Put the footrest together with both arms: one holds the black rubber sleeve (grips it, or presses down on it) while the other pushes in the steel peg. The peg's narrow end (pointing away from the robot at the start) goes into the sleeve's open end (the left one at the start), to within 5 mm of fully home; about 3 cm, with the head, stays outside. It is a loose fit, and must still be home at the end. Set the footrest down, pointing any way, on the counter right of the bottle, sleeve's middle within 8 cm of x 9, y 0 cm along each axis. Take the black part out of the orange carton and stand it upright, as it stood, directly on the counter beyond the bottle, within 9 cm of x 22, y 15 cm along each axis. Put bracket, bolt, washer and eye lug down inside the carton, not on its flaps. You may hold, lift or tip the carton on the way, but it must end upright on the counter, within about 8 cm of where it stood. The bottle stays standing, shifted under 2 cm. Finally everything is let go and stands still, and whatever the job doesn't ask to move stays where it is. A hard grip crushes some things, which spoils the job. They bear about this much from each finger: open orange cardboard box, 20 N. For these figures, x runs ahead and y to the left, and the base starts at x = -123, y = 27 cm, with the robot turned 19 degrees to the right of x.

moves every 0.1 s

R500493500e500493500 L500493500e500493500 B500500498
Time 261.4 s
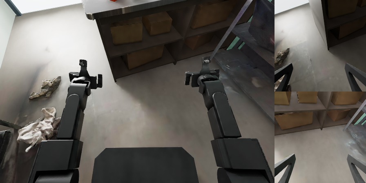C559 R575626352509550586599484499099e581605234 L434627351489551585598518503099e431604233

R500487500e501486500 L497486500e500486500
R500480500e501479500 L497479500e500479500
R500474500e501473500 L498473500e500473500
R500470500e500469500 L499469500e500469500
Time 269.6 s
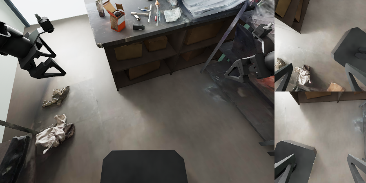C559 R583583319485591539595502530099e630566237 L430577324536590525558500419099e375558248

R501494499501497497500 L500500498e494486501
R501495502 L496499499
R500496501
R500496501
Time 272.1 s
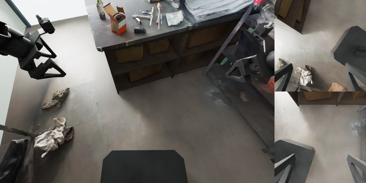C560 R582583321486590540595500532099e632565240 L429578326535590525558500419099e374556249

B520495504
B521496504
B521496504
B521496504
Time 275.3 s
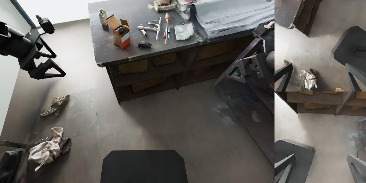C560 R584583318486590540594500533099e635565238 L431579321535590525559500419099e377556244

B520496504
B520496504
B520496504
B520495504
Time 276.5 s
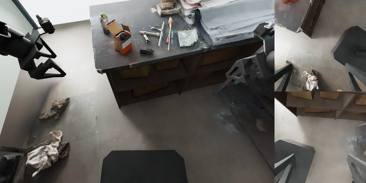C560 R587581316486590540594500533099e637562235 L433576319535590525559500419099e379554242

B520495504
B520495503
B520495503
B520496504
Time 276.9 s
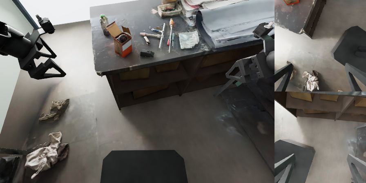C560 R585584318486590540595500532099e635566236 L432579323535590525558500418099e377557246

B520496504
B520496504
B520496504
B520495504
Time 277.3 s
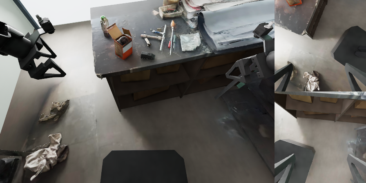C560 R585584317486590540595500532099e634565236 L431579321535590525558500419099e376557244

B520495504
B520495504
B521495503
B521496503
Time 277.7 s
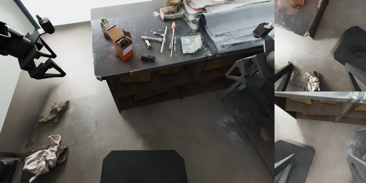C560 R585584318486590540595500532099e634566237 L432579324535590525558500418099e377557247

B521496504
B520496504
B520496504
B520495504
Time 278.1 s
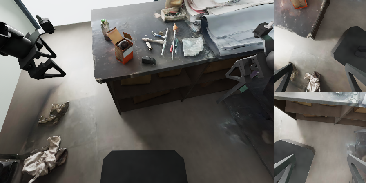C560 R586586320486590540594500533099e636567239 L433581323535590525559500419099e378559246

B520495504
B520495504
B520495504
B520496504
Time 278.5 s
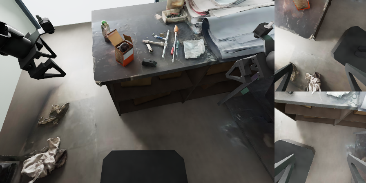C559 R585583318486590540595500531099e634565236 L432579324535590524557500418099e376556248

B520496503
B520496503
B521495504
B521495504
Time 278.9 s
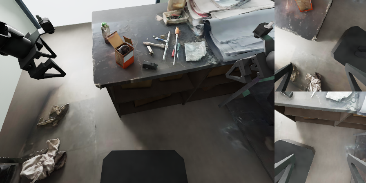C559 R587584320486590540595500532099e636565238 L434579325535590525557500418099e378557249

B521495504
B520495504
B520496504
B520496504
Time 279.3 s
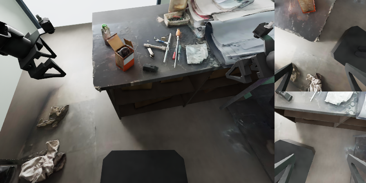C560 R583579317486590540595500532099e633561236 L430574322535590525558500419099e375552245

B520496504
B520496504
B520496503
B520495504
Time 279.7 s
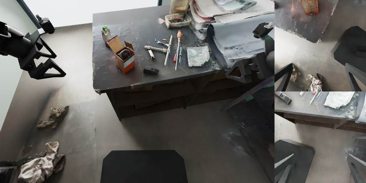C559 R591582318486590540595500531099e639564237 L438578325535590524557500418099e382555249

B520495504
B520495504
B520495504
B520496503
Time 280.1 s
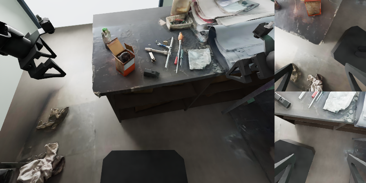C560 R584584317486590540595500532099e633566236 L431580322535590525557500418099e375557246

B520496504
B521496504
B521496504
B521496504
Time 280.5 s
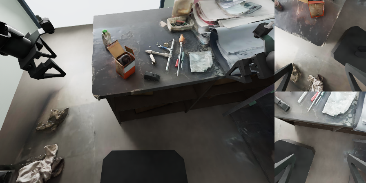C560 R586584316486590540595500532099e635566235 L433579322535590525558500418099e377557245

B520496504
B520496503
B520496504
B520496504
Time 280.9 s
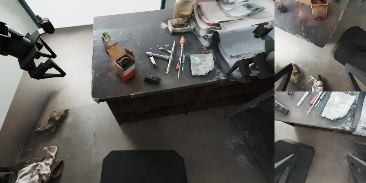C559 R583583319486590540594500533099e633565238 L429578322535590525559500419099e375556245

B520496504
B520496504
B520496504
B521496503
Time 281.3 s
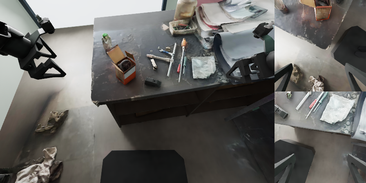C560 R585581318486590540595500531099e633563237 L431577324535590524557500418099e376554248

B521496503
B521496504
B521496504
B520496504
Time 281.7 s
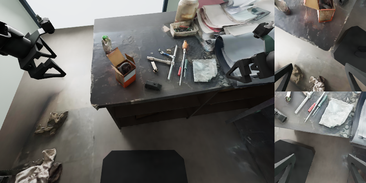C560 R586584317486590540595500532099e635565235 L432579322535590525558500418099e377557245

B520496504
B520496504
B520496504
B520497504
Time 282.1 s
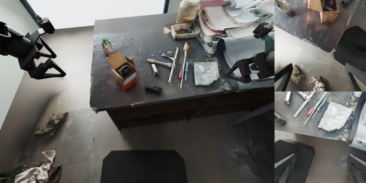C560 R584583317486590540595500532099e633564235 L431578322535590525558500418099e375556245

B520497503
B520497503
B521497504
B521497504
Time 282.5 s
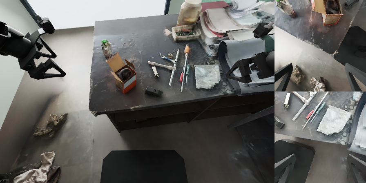C560 R586583317486590540595500532099e636565236 L433578322535590525558500418099e378556245

B521497504
B521497504
B520497504
B520497504
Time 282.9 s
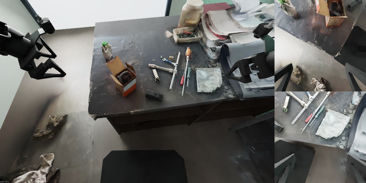C560 R586583319486590540595500532099e635565237 L433578324535590525557500418099e377556248

B520497504
B520497504
B521498504
B521498503
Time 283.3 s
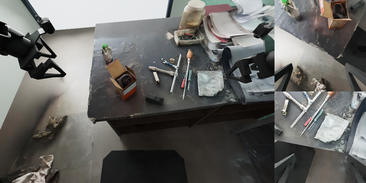C559 R585584317486590540595500532099e634565236 L432579323535590525558500418099e376557246

B521498503
B521497504
B521497504
B520497504
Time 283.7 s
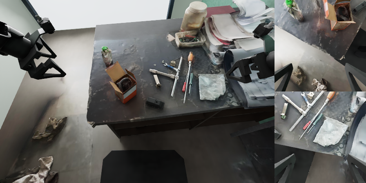C559 R584581321486590540595500532099e633562240 L431576326535590525558500418099e376554250

B520497504
B520497504
B520497504
B521498504
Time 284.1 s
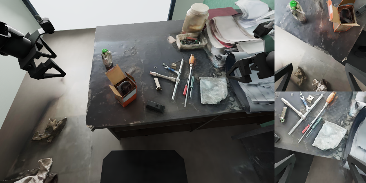C560 R586581317486590540595500532099e635563235 L433576322535590525557500418099e377554246

B521498504
B521498503
B521497504
B521497504
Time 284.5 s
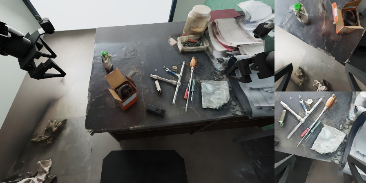C560 R586582317486590540594500533099e635564236 L432577321535590525558500419099e378555244

B521497504
B521497504
B520497503
B520497503
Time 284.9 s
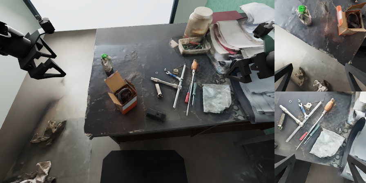C560 R585587317486590540595500532099e634568236 L432582322535590525558500418099e377560245

B520497504
B520497504
B521498504
B521498504
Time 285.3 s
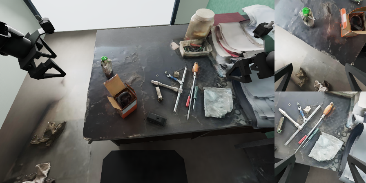C559 R584582318486590540595500532099e633564236 L431578323535590525557500418099e375556247

B521498504
B516498503
B511499501
B506500501
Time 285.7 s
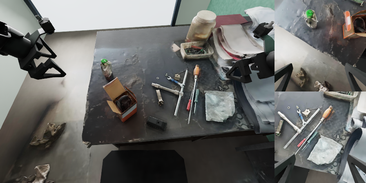C560 R584584316486590540595500532099e633566235 L430579321535590525558500418099e375557244

hold
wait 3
L506500497500502501500
L513502494499505503500
L531506487499511505495e500490513
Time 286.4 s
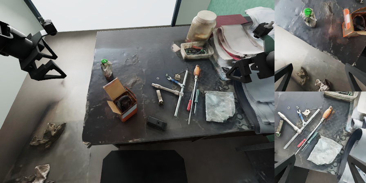C560 R584584316486590540595500532099e633566235 L433580319534591522555500416098e376557246

L546508482500516506495e503491521
L555511473500520509492
L561511472500521509495
L571512470500524508492e519490549
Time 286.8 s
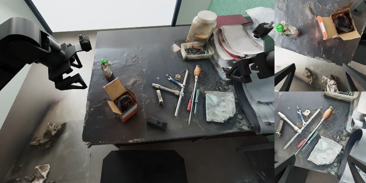C560 R584584316486590540595500532099e633566235 L454585311527595514533504406088e380555258

L566511470500525509494e523483556
L563512469499524509492
L565513470499524509495
L566513468499524509492e554482567
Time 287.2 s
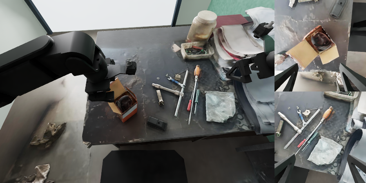C560 R584584316486590540595500532099e633566235 L479591301518598505503504400077e394550281

L562512471501524510494e564477565
L560513470500524510492
L561514471499523509495
L556523476499520509492e583489539
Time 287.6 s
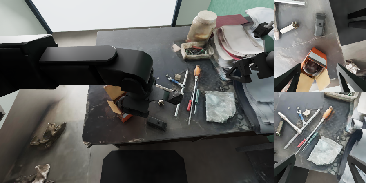C560 R584584316486590540595500532099e633566235 L504596289507600501470503405066e421546302

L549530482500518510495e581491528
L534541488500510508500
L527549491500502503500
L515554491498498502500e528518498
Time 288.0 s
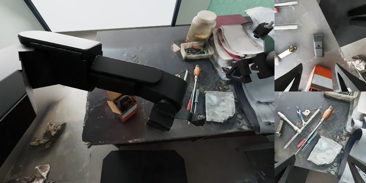C560 R585588316486590540595500532099e634570235 L519616284502600500458501409062e445552309

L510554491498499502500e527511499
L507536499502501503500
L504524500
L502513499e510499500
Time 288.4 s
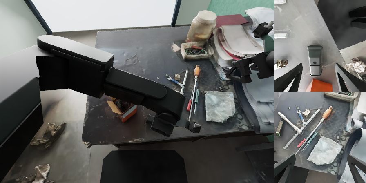C560 R585588316486590540595500532099e634570235 L522628283500600500459500409062e451555308

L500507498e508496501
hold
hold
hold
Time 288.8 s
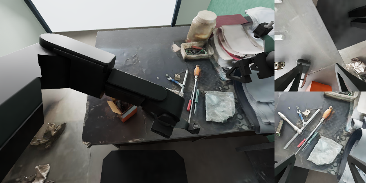C560 R585588316486590540595500532099e634570235 L522629282500600500458500409062e452554309

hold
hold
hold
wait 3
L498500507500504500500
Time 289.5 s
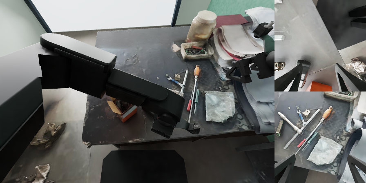C560 R585588316486590540595500532099e634570235 L522630282500600500457500410062e453553309

L495500514500508500500
L487500532501514501500
L482501543501519501500e494469508
L483502543503513501500
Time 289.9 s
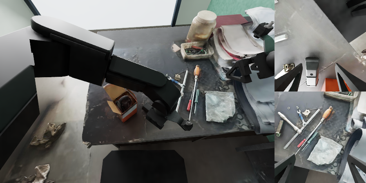C560 R585588316486590540595500532099e634570235 L519629291501600499436499423062e453546311

L485502534503507502500
L490503515501503501500
L494502507
L496500503
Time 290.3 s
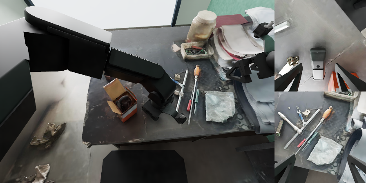C560 R585588316486590540595500532099e634570235 L517630296500600499432499427062e453542312

L496500503
L496500503
L496500503
L497500502
hold
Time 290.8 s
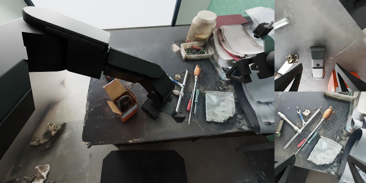C560 R585588316486590540595500532099e634570235 L516630297499600500432499426062e452543312

hold
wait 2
L500506500
L500512501
L500521501
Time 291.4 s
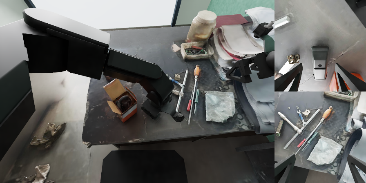C560 R585588316486590540595500532099e634570235 L516632299501600501433501426062e452544312

L499528500499501501500
L499525499e503522494
L501518498e501519494
L505508497
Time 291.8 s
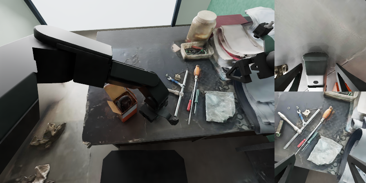C560 R585588316486590540595500532099e634570235 L514642298498600500432499427062e452551310

L505500500
L505498501500499499460
L505498501500499499460
L504498501500500499460
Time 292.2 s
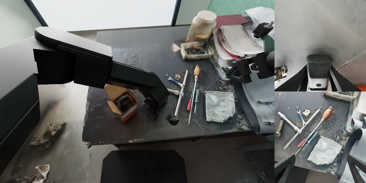C560 R585588316486590540595500532099e634570235 L514642298499600500432499427035e452551310

L504498501500500500466
L504498501500500500466
L504498500500500499466
L503498498
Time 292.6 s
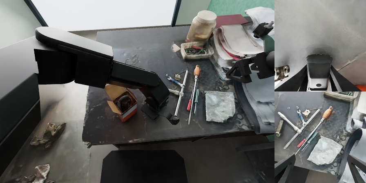C560 R585588316486590540595500532099e634570235 L515642299499600500432499426035e452551310

L501499498
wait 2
L501492499500498500490
L502485500500496500490
Re510480502 L504472503500491499490
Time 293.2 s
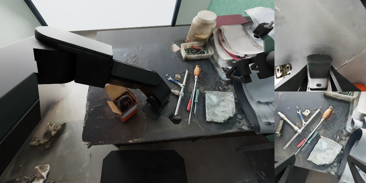C560 R584589317485590541595501532099e634569235 L516639298498600499436498423035e451551310

Re513474503 L504462510500487499490
R503498498499499497500 L500470516501480499490
R497498500 L495484519502472500490
R495500500e509479504 L491495517500468500490
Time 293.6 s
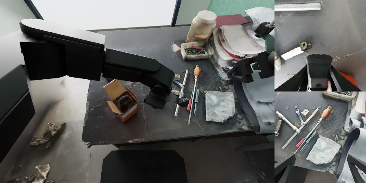C560 R585588317486590541595500532099e637564236 L517628306499600502466501406035e447547310

R497500500e511472505 L491499516498467499490
R499502496 L491500519498466499490
R492503498502502500500 L490500523499465500490
R469514492503502502491e497502511 L490501524499465500490
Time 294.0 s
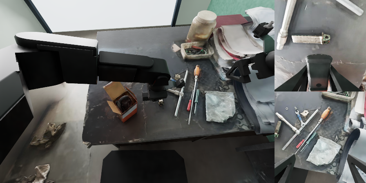C560 R584589316490590543596497529097e638561238 L516627314500600501515501401035e442552308

R453522487504501504491e490513517 L488502524499464500490e493504497
R439527481504498504487 L486503525499464500490e495501498
R434529481505500505492 L485502528500466501490
R429532478504500506487 L483502533500464501490
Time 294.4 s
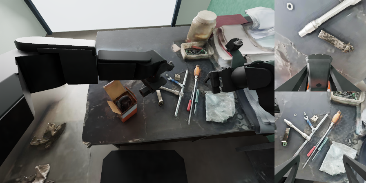C560 R564597313491584554597495523080e629574245 L512627324500600501563501422035e441554307

R431535475503500506491e458546518 L482504534499464500490
R433535475503500505487e455543514 L481506533498464500490
R435535476503499504492 L480504534499464500490e503501500
R437540478501500504487 L481504534499464500490e507500501
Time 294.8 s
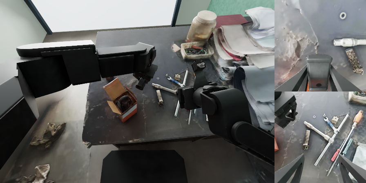C560 R540607306488577562598498520063e610593248 L504629337500600499594499465035e440557306

R444544481501502503491 L482502536500466502490
R463549491500501501495 L484500536500464500490
R480554499 L482503535500463500490
R497545503497500498500 L482507531499465500490
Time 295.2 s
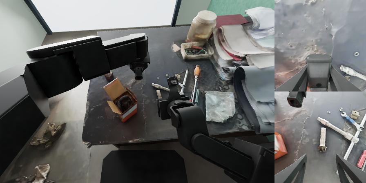C560 R526621305487575564598501519056e597603245 L498628352500600501599500514035e445558307

R501533501497501498500 L483508529498466500490
R501518499 L486514526498478500490
R500511498 L486521524498488500490
R501507497 L485521517498493501490
